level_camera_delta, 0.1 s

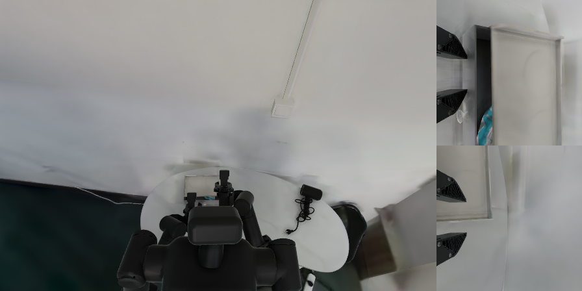R 58 1099 593, 0 71 71, 100 0 0, 45. L -113 1221 518, 0 75 67, 100 0 0, 45. Camera 1253, 2 78 62, 100 -2 0

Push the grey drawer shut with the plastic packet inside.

R500500500500500500499 L501497524501500499499
